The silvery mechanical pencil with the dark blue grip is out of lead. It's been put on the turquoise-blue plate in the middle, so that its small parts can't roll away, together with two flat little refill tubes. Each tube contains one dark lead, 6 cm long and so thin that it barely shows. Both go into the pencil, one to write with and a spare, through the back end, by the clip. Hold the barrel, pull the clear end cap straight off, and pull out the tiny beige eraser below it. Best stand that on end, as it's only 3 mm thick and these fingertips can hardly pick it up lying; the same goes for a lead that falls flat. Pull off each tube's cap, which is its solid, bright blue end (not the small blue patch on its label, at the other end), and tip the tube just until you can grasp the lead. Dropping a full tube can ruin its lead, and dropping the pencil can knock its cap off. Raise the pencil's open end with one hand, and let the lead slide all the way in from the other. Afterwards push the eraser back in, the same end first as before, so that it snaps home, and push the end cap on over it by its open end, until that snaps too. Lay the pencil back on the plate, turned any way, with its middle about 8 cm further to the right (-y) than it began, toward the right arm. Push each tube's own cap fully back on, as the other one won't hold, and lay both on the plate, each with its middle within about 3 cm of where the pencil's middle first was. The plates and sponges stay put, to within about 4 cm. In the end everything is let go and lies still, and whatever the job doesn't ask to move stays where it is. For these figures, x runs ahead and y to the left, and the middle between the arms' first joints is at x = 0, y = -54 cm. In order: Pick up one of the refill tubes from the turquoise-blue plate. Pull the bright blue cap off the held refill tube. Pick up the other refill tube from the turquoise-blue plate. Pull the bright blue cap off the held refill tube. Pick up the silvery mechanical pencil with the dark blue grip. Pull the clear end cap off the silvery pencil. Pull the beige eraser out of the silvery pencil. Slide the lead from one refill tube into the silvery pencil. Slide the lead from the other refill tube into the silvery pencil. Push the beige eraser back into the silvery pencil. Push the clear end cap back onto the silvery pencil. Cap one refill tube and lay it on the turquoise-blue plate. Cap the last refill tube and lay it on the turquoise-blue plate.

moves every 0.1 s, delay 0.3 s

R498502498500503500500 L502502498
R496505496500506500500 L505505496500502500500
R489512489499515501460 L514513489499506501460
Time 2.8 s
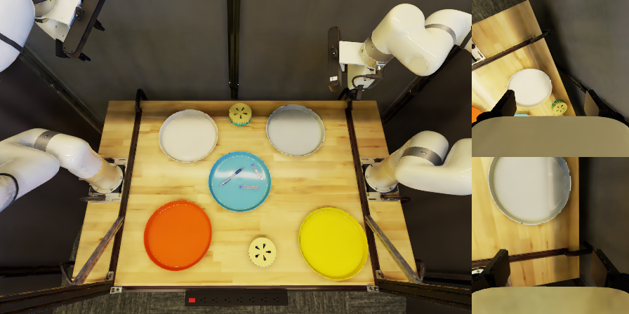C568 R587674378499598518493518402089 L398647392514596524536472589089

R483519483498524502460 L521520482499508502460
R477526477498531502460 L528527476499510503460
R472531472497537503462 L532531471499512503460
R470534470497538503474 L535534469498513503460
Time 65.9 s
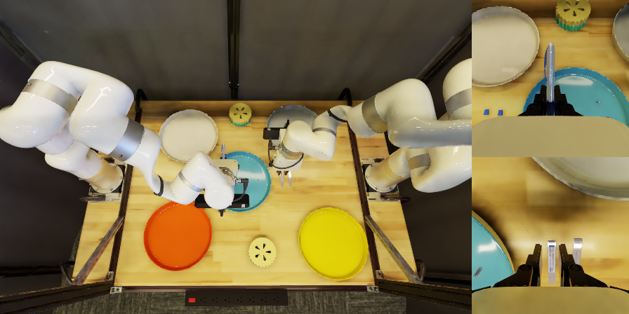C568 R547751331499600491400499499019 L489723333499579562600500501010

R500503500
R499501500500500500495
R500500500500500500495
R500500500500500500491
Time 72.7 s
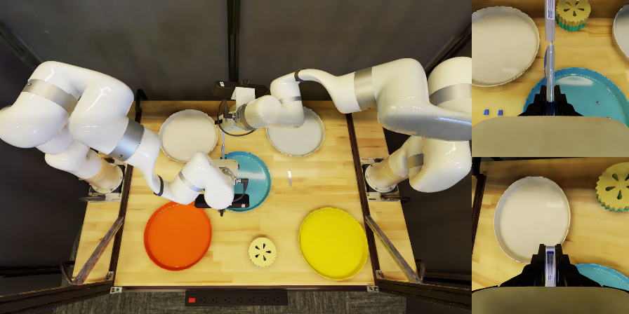C568 R489704359458584534409463480010 L489723333499579562600500501010

R499497497507500500500
R499496497507500501500
R499497497507499501500
R499497497507499500500
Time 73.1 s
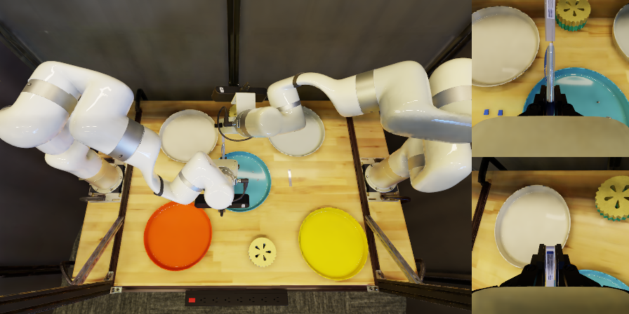C568 R489702358458580542409465476010 L489723333499579562600500501010

R500498498505500500500
R499498498
hold
hold
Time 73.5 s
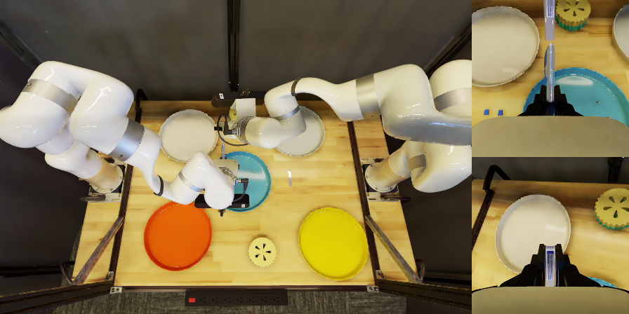C568 R489701357458576549410468472010 L489723333499579562600500501010

hold
hold
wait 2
R502498501501502502500
R504497503501504503500
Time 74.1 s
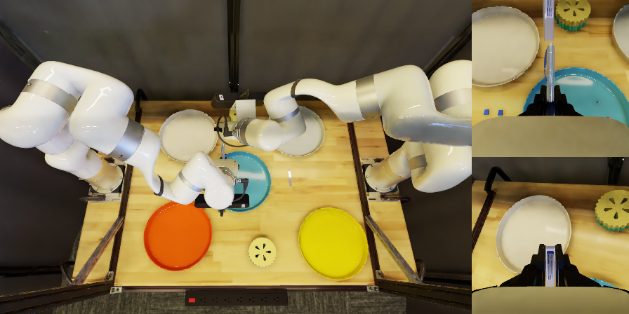C568 R489701357457576550410468472010 L489723333499579562600500501010

R506496505500505504500
R507494507500507506500
R507495507500506504500
R505496505500504503500
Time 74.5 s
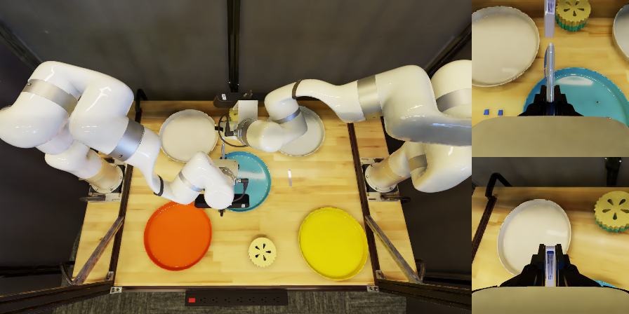C568 R490700358457573553410464477010 L489723333499579562600500501010

R503498503500503502500
R502500502
hold
hold
